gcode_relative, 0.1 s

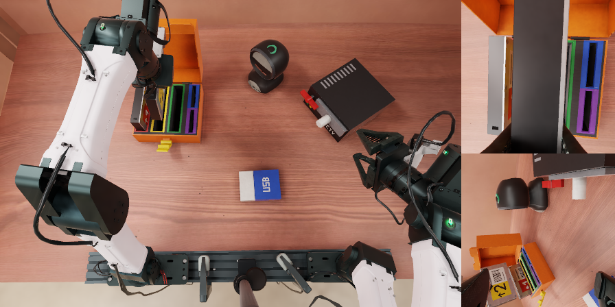R 257 -247 212, 78 37 -51, -46 -22 -86, 72. L 435 213 217, 34 10 -94, -3 -99 -12, 26. Camera 58 28 787, 31 1 -95, -1 -100 -2

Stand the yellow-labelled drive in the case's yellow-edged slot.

T1 G91 G1 X0.0 Y0.0 Z0.0 A0.0 B0.0 C0.0 S71.9
T2 G91 G1 X-2.8 Y1.9 Z-2.5 A0.6 B-1.4 C-0.4 S0.0
